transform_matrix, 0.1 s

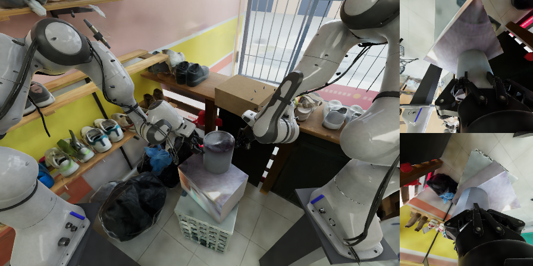R 359 -212 -46, 16 41 -90, -98 -2 -19, 0. L 360 -30 -47, 2 -54 -84, 100 2 1, 61. Camera -235 0 624, 73 -3 -69, -6 -100 -2
right matrix: 0.090 -0.982 0.163 0.359 -0.912 -0.016 0.409 -0.212 -0.400 -0.186 -0.898 -0.046; gripper: 0.000
left matrix: -0.007 1.000 0.019 0.360 0.839 0.016 -0.543 -0.030 -0.544 0.012 -0.839 -0.047; gripper: 0.061

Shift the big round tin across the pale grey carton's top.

right matrix: 0.099 -0.981 0.165 0.358 -0.907 -0.020 0.422 -0.204 -0.410 -0.191 -0.892 -0.044
left matrix: -0.006 1.000 0.013 0.357 0.834 0.012 -0.551 -0.041 -0.551 0.008 -0.834 -0.050
